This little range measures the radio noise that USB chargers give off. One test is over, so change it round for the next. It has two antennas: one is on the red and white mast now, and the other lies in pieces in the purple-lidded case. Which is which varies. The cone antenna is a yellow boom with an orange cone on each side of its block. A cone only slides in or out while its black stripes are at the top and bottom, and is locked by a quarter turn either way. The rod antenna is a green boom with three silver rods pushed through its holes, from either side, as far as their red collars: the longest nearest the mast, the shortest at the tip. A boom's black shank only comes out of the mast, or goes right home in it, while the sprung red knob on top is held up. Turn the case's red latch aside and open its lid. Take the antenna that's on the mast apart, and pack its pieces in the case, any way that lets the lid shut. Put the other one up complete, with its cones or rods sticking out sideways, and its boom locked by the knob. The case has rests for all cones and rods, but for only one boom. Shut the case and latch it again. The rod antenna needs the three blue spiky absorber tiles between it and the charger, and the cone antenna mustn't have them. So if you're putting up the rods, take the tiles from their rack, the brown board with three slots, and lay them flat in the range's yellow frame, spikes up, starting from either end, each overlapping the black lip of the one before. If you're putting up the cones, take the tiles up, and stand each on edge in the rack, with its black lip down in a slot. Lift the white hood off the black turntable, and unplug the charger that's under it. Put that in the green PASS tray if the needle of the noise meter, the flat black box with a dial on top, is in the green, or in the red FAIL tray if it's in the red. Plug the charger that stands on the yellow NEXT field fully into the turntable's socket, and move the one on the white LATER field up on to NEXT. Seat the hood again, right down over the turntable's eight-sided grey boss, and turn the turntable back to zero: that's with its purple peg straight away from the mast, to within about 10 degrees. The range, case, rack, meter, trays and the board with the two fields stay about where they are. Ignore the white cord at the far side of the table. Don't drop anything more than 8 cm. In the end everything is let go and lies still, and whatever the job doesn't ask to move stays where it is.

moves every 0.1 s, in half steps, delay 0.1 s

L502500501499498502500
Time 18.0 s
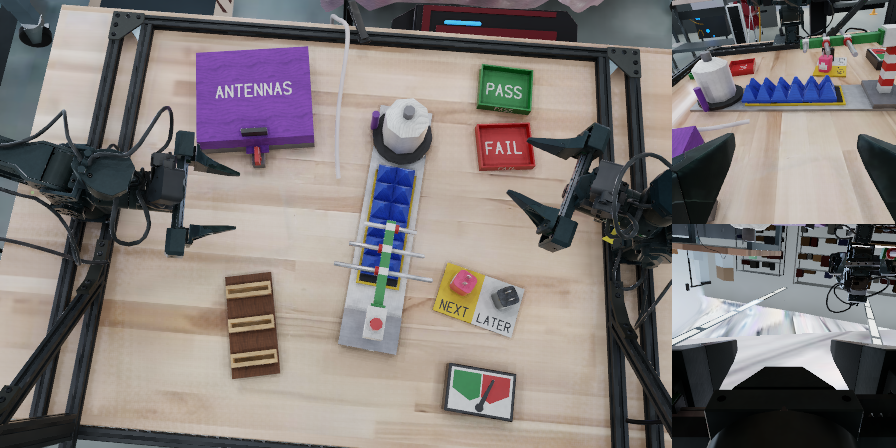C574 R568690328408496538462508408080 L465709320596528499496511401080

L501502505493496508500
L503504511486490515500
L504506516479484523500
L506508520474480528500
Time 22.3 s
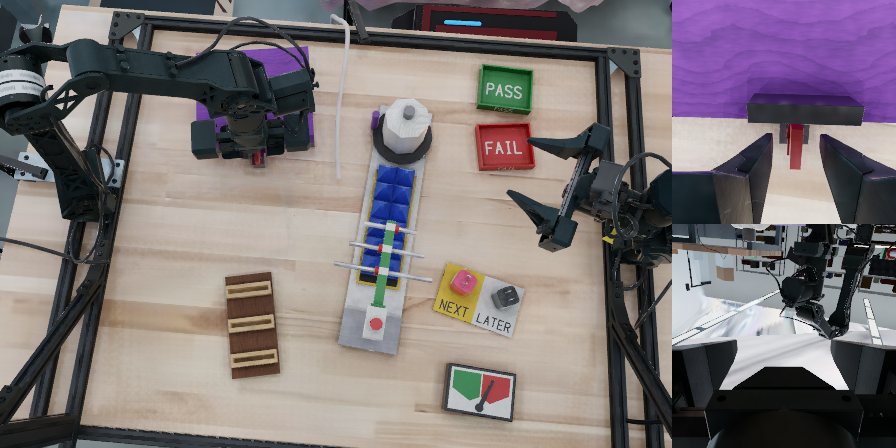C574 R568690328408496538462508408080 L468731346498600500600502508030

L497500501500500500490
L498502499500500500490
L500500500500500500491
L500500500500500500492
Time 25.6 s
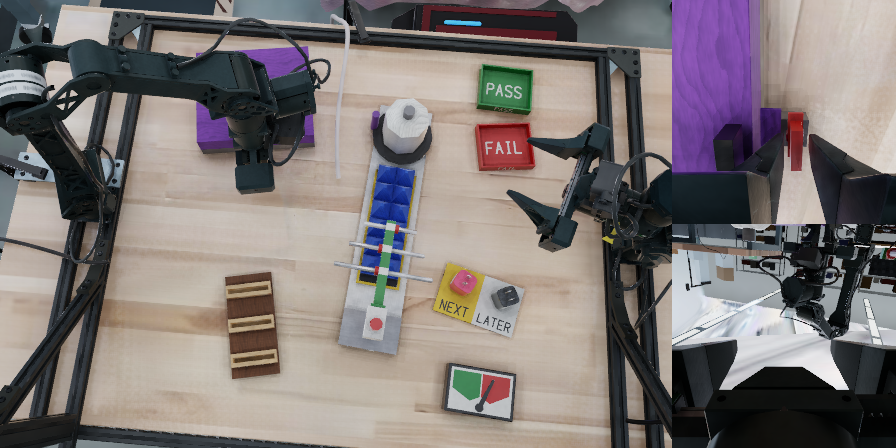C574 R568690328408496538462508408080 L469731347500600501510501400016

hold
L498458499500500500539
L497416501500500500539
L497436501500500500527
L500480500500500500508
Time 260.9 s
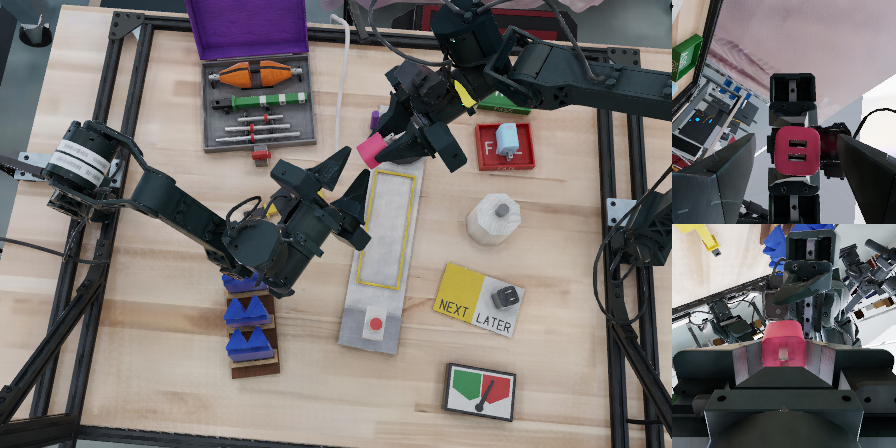C574 R514685329419533452530452417033 L512687327558494581451418529053

L510494506
L509494505
L509494505
L509496505
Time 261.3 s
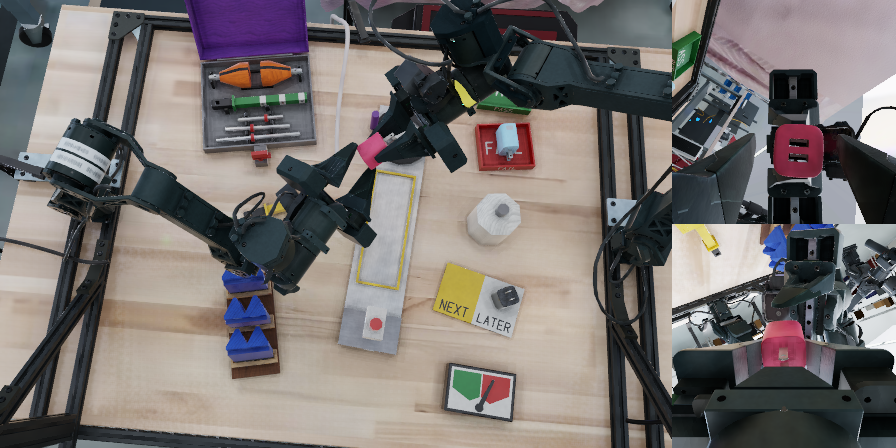C574 R514685329419533452530452417033 L514686328558494581451418530053

L508494502
L507496504499502497500
L509496505
L509494505
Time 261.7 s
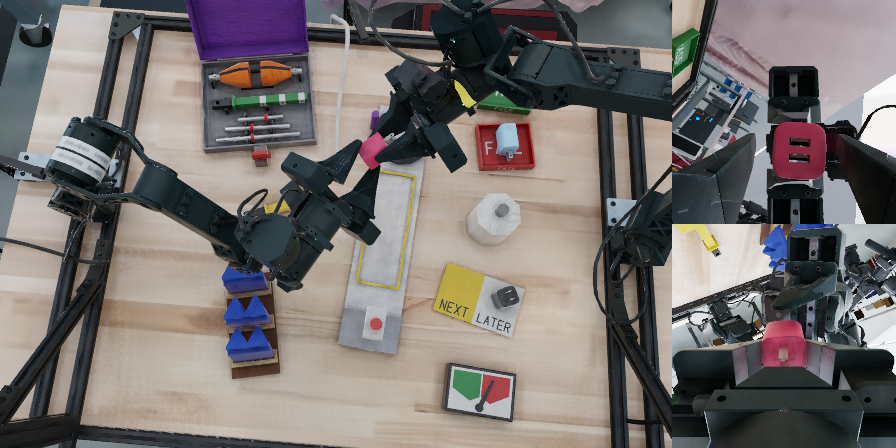C574 R514685329419533452530452417033 L516685328559494581451418530053

L507494504
L509494505
L509496505
L507496504
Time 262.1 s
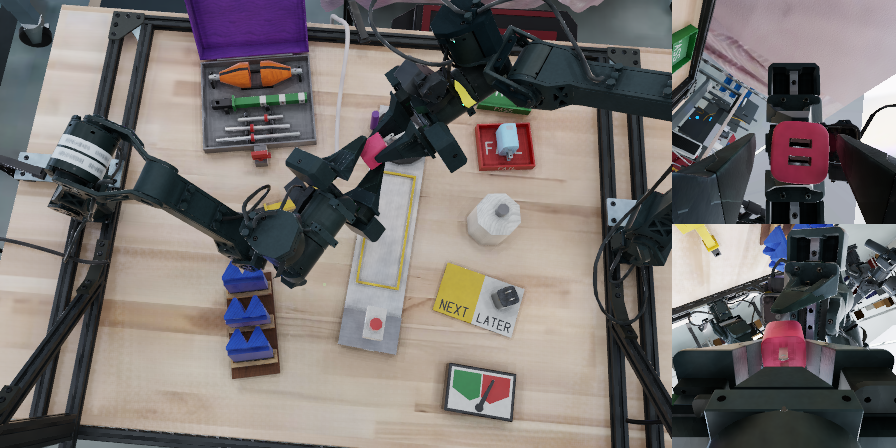C574 R514685329419533452530452417033 L517684329559494581450419530053

L504498500500500500491
L502500501500500500491
L500500500500500500482
L500500500500500500482
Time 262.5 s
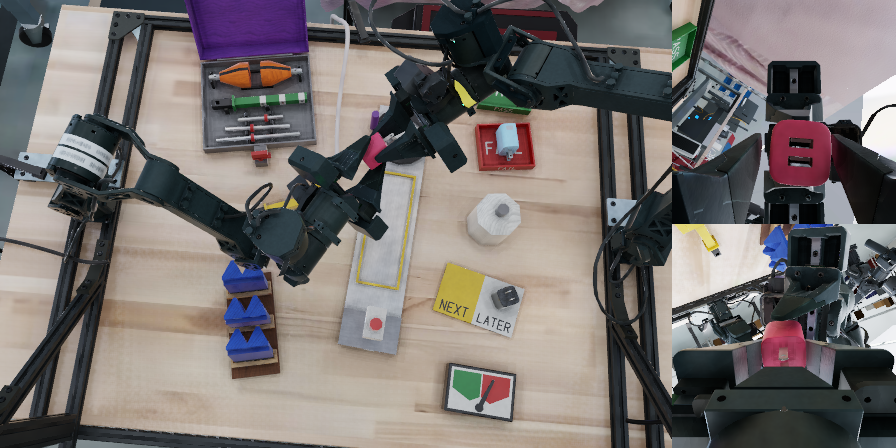C574 R514685329419533452530452417033 L518684330559494581450419530042

L500500500500500500482
L500500500500500500482
L501498498500500500491
L500500500500500500491
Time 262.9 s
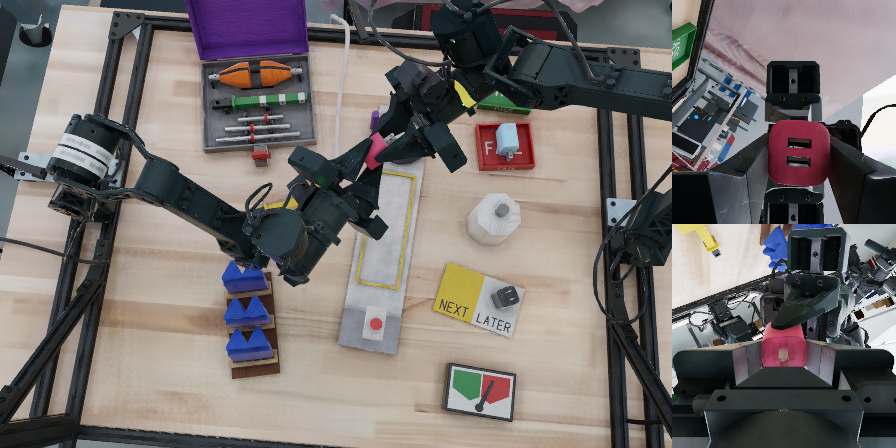C574 R514685329419533452530452417033 L518684330559494581450419530032

L500500500500500500491
hold
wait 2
R500500500500500500520
R500500500500500500520
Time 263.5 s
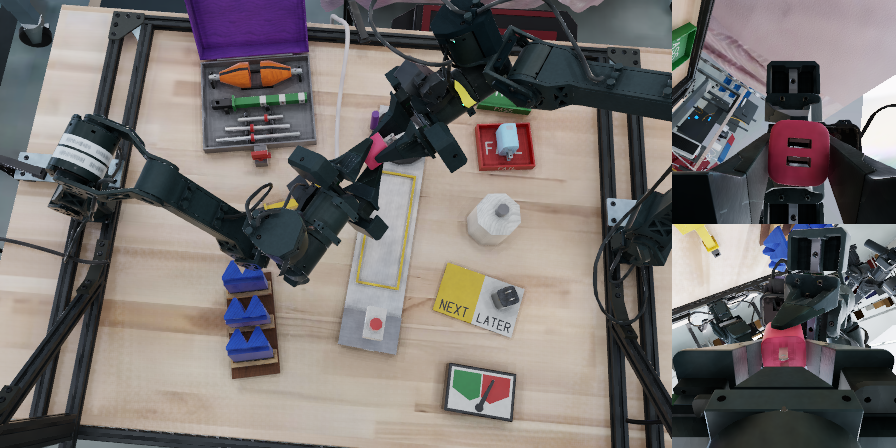C574 R514685329419533452530452417036 L518684330559494581450419530032

R500500500500500500514
hold
hold
hold
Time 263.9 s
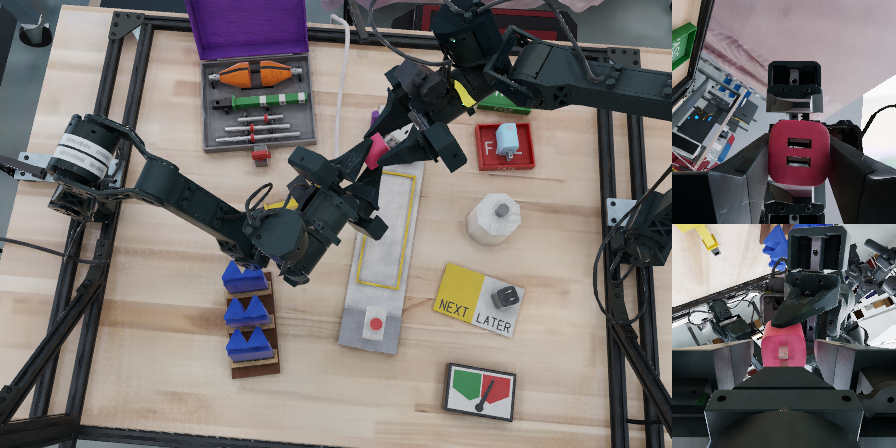C574 R514685329419533452530453417052 L518684330559494581450419530032

hold
R508498502500500500512
R514496508500500500512
R515496509500500500507
R514494508
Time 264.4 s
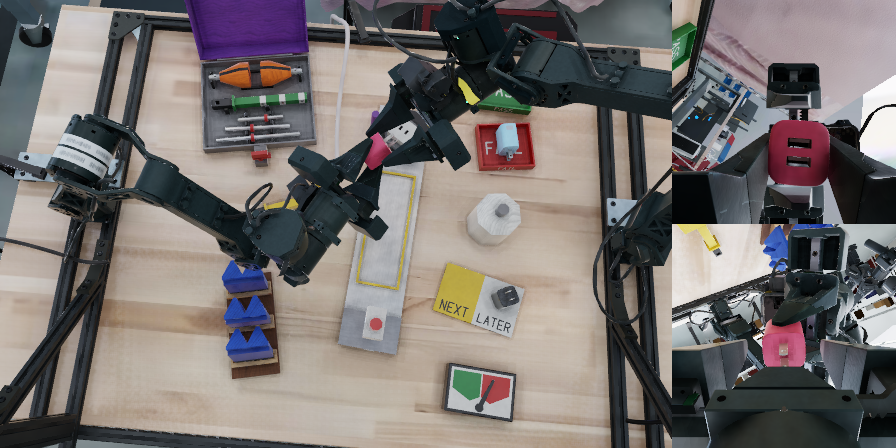C574 R515684329419533452530453417063 L518684330559494581450419530032

R512496507
R512496507
R510496506
R509494505
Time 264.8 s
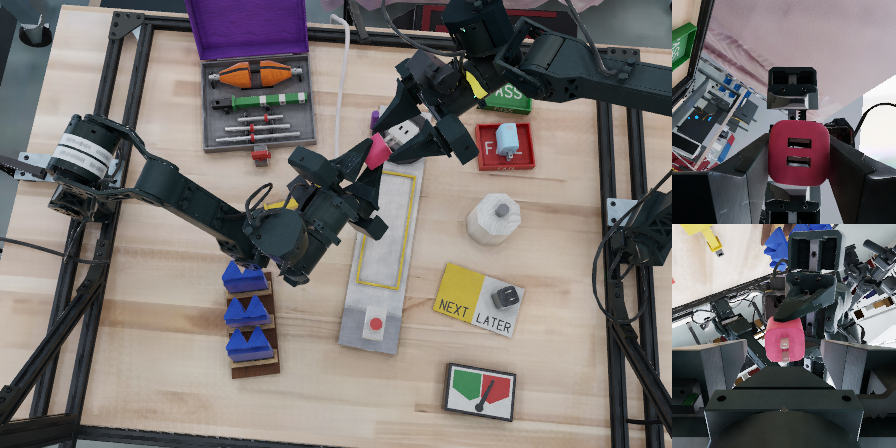C574 R518684331419533452530452417063 L518684330559494581450419530032

R508494502
R508494502
R509496505
R509498505
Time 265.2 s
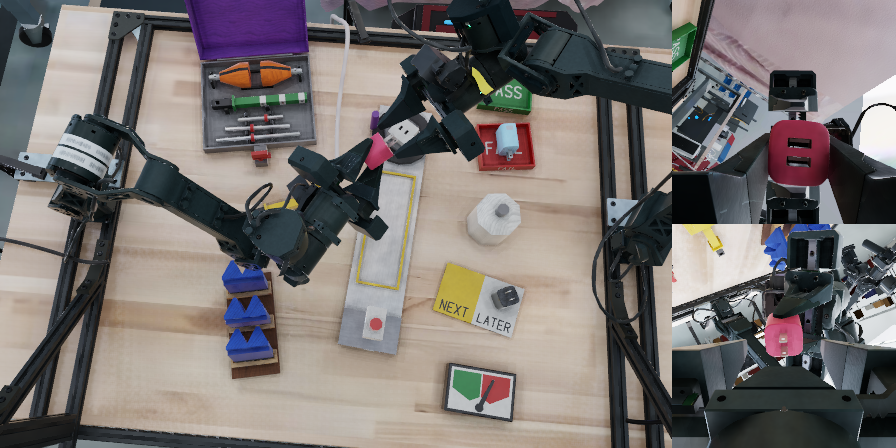C574 R520683332419533452530452417063 L518684330559494581450419530032

R509496505
R509496505
R507496504
R508496502
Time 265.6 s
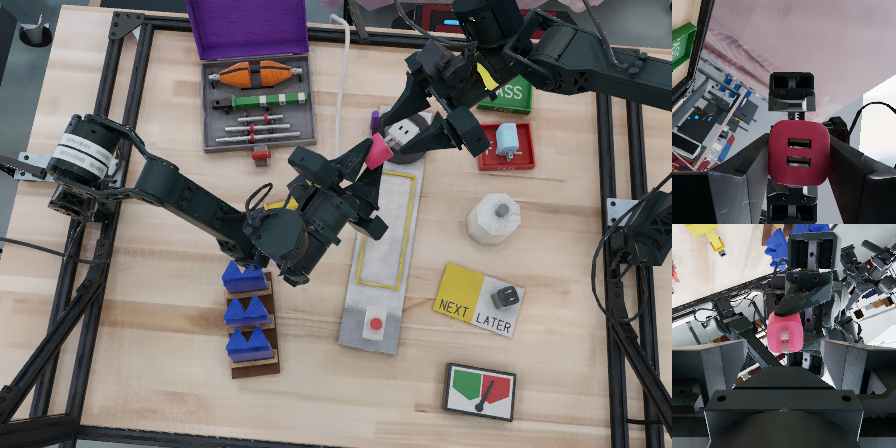C574 R521682333419533452530452417063 L518684330559494581450419530032

R510494503
R505498503
R502498501
hold
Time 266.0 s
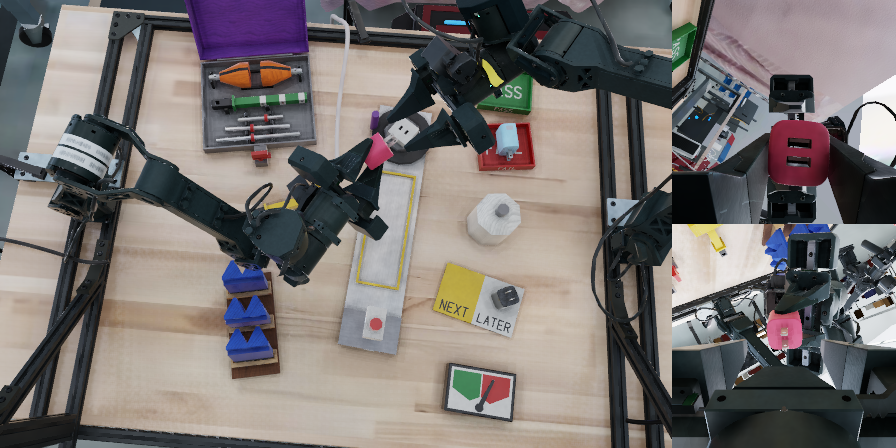C574 R523682334419533452530452417063 L518684330559494581450419530032

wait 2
R509494493501500503500
R532474482503500514500
R558458465504500524500
R577452453507500530500
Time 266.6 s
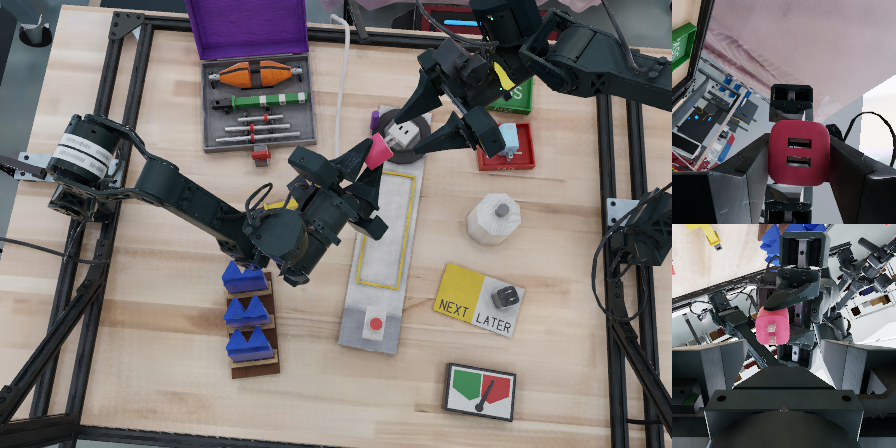C574 R527678331417529452533456416063 L518684330559494581450419530032

R583462447509500528500
R574474451508498526500
R548488466506498518500
R520496486502500508500
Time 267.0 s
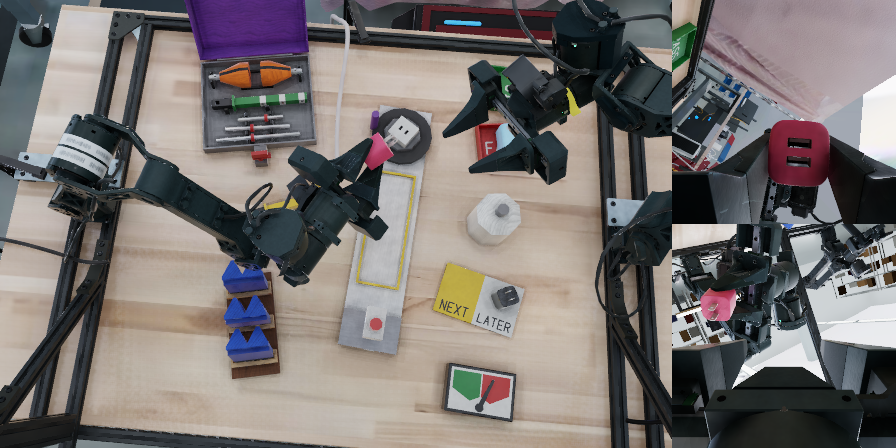C574 R541670322413515453541467415063 L518684330559494581450419530032

R505500496
hold
hold
hold
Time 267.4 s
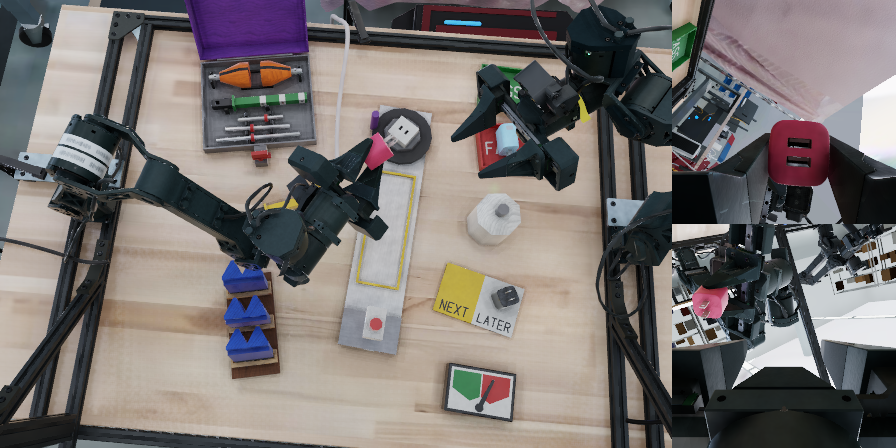C574 R543670321413513453542469415063 L518684330559494581450419530032

R497504498499500497500
R490516489497500489500
R479534476494500480500
R474554461493500470500
R475574445494498459500
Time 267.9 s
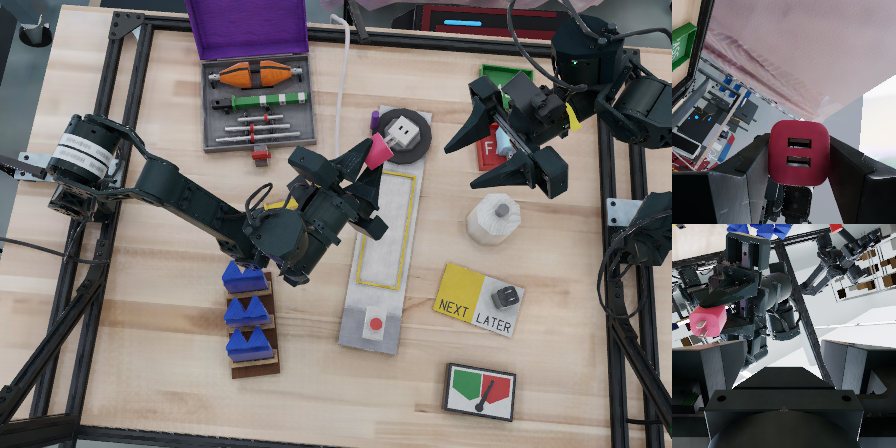C574 R540674317415520452539463416063 L518684330559494581450419530032

R482590433498496450500
R495604422505496442500
R514612415512492437500
R534614416523490435500
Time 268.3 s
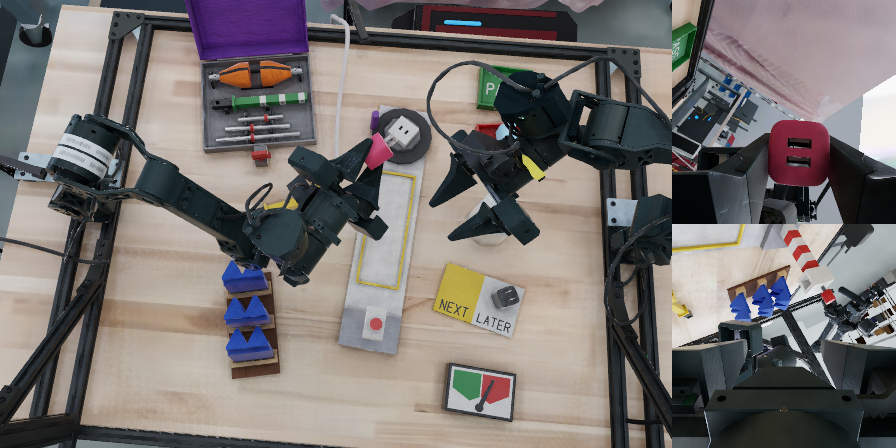C574 R539694303429549450525452416063 L518684330559494581450419530032

R557610420532484435500
R575602433542480439500
R587588449546476446500
R590572468549474453500
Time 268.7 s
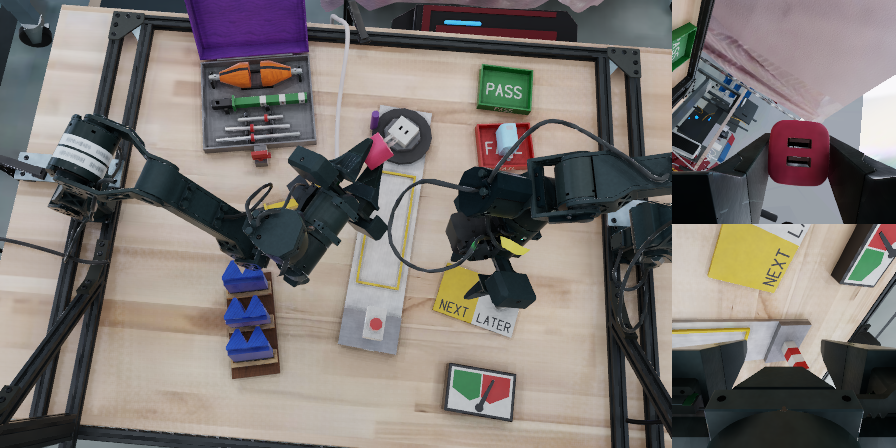C574 R552715288464585460517464408063 L518684330559494581450419530032

R586554482550474460500
R576536494547474468500
R560522501541476475500
R544512505531482484500
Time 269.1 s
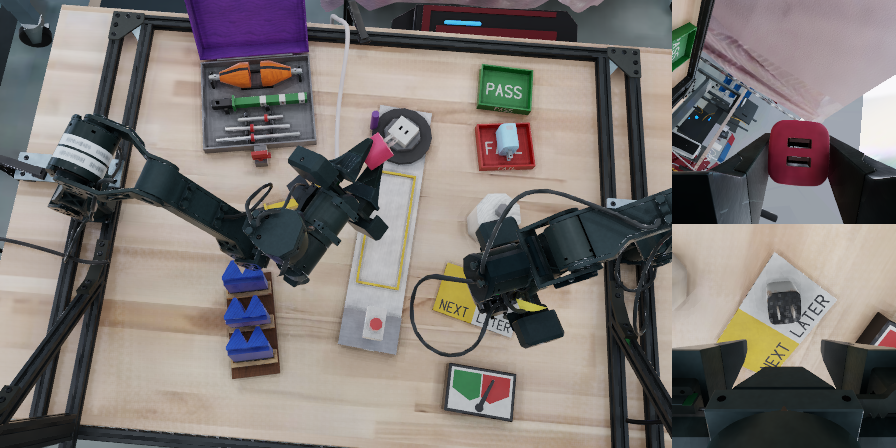C574 R567724285491598484527487405063 L518684330559494581450419530032

R525506506520488491500
R508502502507496497500
hold
hold
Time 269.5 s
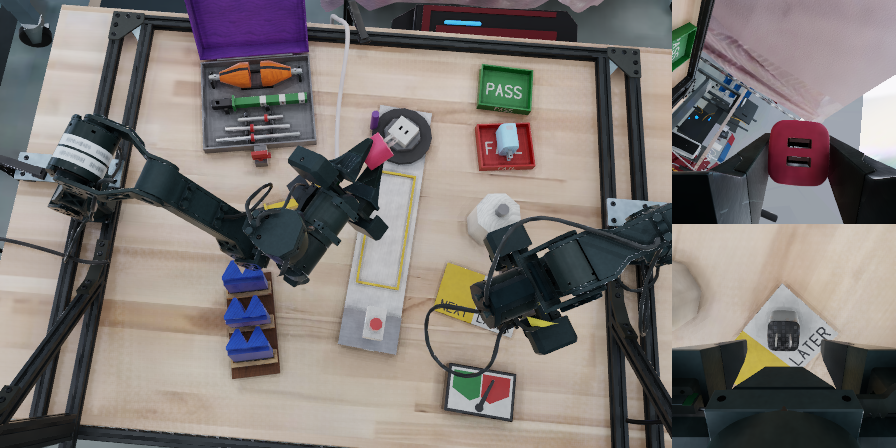C574 R573725286500600499535499406063 L518684330559494581450419530032

hold
hold
R502502501500500500494
R500500500500500500494
R500508500500500500489
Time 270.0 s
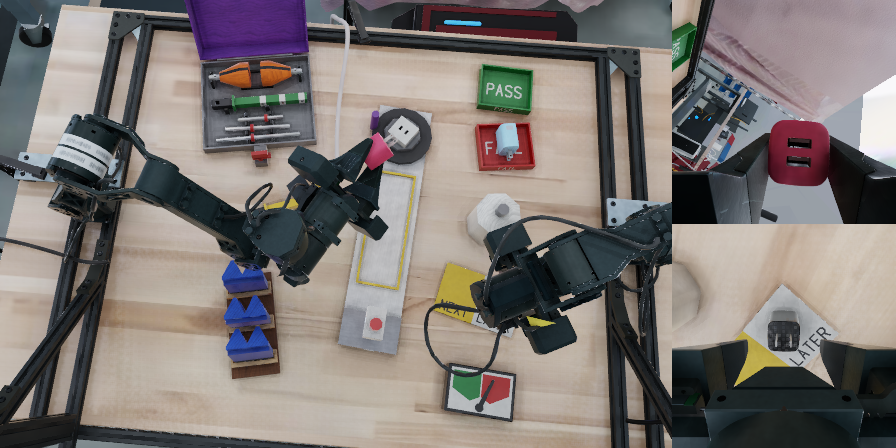C574 R573725286500600498535498406060 L518684330559494581450419530032

R499514502500500500492
R500518500500500500495
R500516500
R500516500
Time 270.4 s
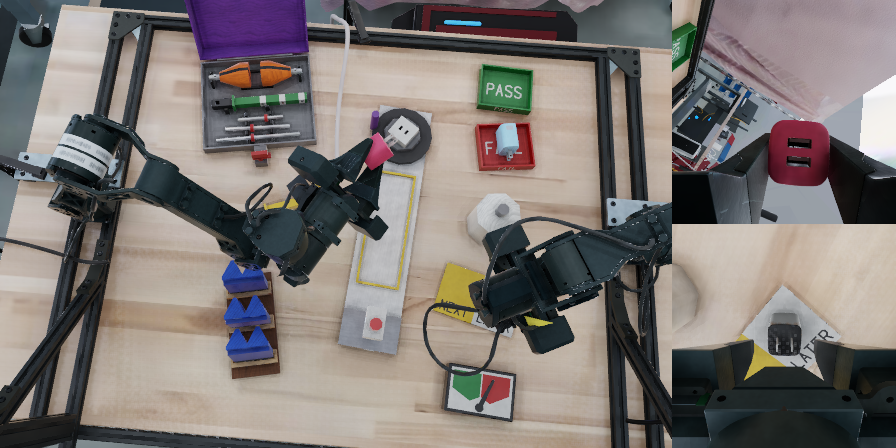C574 R573728286500600498535498406051 L518684330559494581450419530032

R500514500
R500512500
R500510500
R500510500
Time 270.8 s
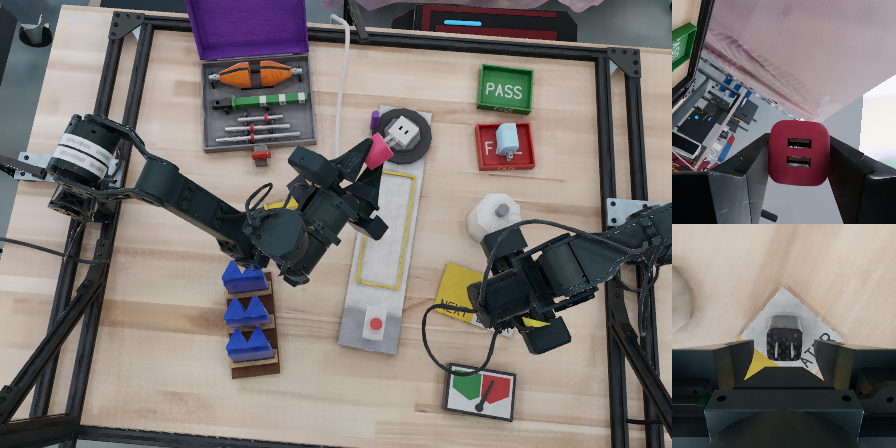C574 R572730286500600498535498406051 L518684330559494581450419530032

R500510500
R500510500
R500510500
R500512500
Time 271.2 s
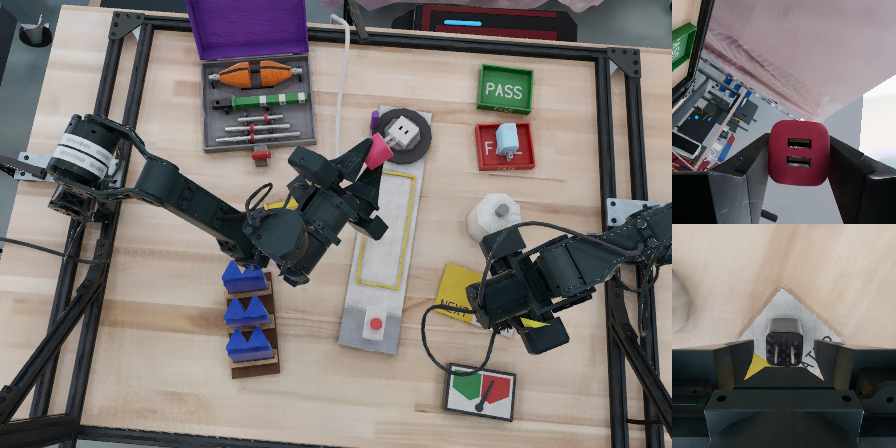C574 R573732286500600498535498406051 L518684330559494581450419530032

R498510499
R500510500
R500510500
R500510500
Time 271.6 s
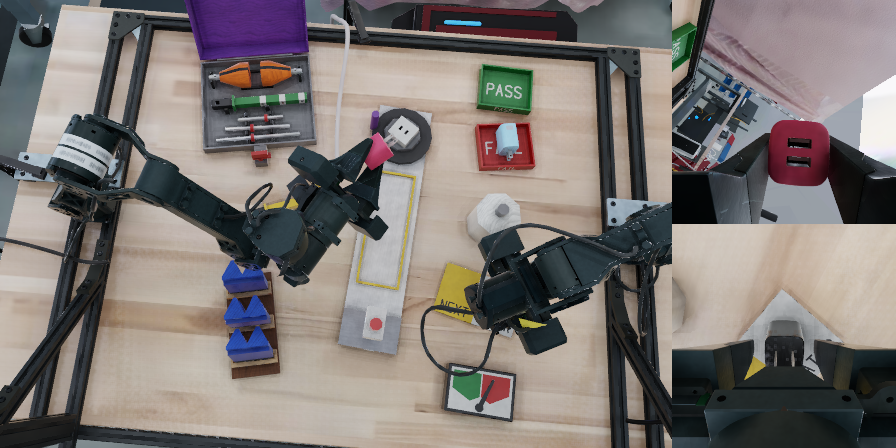C574 R573734286500600498535498406051 L518684330559494581450419530032

R500506500500502500494
R500502500501502498494
R500500500500500500488
R498500499500500500488
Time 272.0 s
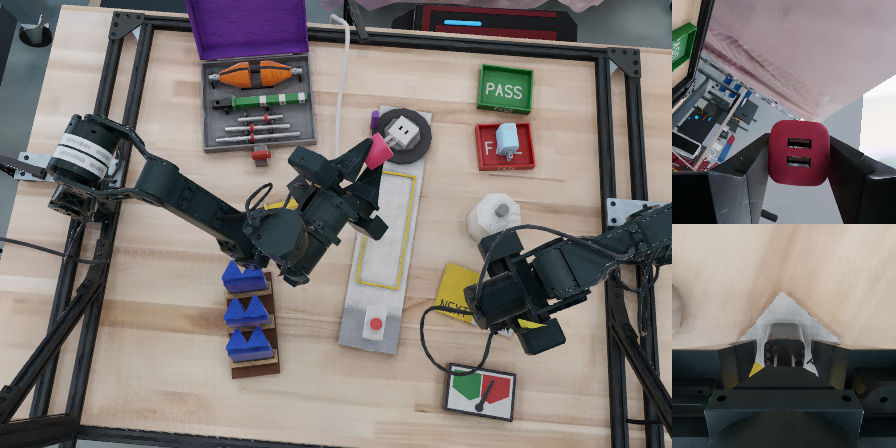C574 R573735286500600498534498406044 L518684330559494581450419530032

R500500500500500500488
R498500499500500500488
R498500499500500500488
R500500500500500500488
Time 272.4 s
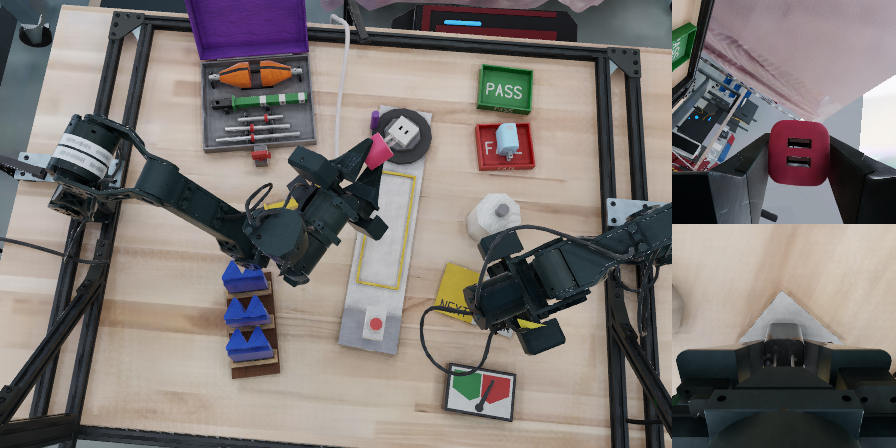C574 R573735286500600498534498406030 L518684330559494581450419530032

R500500500500500500494
R500500500500500500494
R500500500500500500494
R500500500500500500504
